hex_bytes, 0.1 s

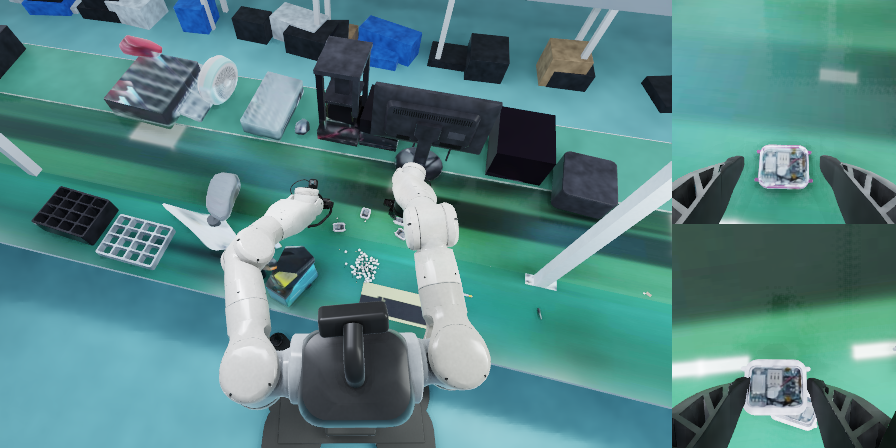R 209 1165 669, 2 100 4, 93 -1 -38, 44. L -104 1172 761, 8 82 57, 99 0 -15, 58. Camera 1211, -2 87 49, 100 2 0

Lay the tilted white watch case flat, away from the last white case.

84C7FA7FE81187A8039A48088017DE80080080047C
